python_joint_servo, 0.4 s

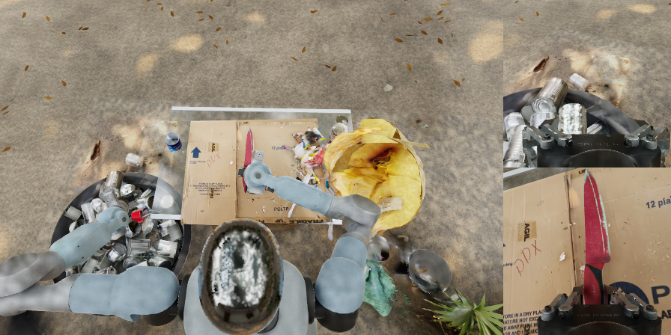R joints -6 66 -40 102 123 -12 79, 510 32 528, 44 19 -88, -8 -97 -24, 30. L joints -7 -2 80 -99 -104 -5 -25, 443 563 462, 65 25 -72, 34 -94 -1, 98. Camera -26 -28 1692, 43 3 -90, 2 -100 -2
right.servo_j([-0.098, 1.144, -0.703, 1.781, 2.155, -0.217, 1.373])
right.gripper.move(0.030)
left.servo_j([-0.128, -0.031, 1.400, -1.736, -1.819, -0.087, -0.444])
left.gripper.move(0.098)

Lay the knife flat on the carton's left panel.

right.servo_j([-0.036, 1.282, -0.788, 1.702, 2.155, -0.162, 1.378])
right.gripper.move(0.000)
left.servo_j([-0.205, -0.075, 1.334, -1.726, -1.780, 0.108, -0.417])
